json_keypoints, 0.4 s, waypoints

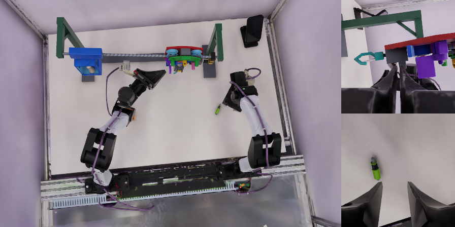R 298 -293 78, 15 -10 -98, -56 -83 0, 39. L 441 8 225, 71 -70 7, -12 -2 99, 3. Camera 40 21 1391, 19 -3 -98, -10 -99 1
{"right": {"points": [279.8, -280.7, 196.2, 314.3, -268.7, 78.2, 281.6, -317.6, 78.3]}, "left": {"points": [355.5, 92.3, 217.0, 439.2, 7.7, 236.4, 441.9, 8.2, 213.9]}}

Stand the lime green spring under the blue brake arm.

{"right": {"points": [319.3, -280.7, 188.6, 317.7, -245.5, 70.3, 288.2, -295.6, 70.0]}, "left": {"points": [355.5, 92.2, 217.1, 439.2, 7.7, 236.6, 441.9, 8.2, 214.0]}}
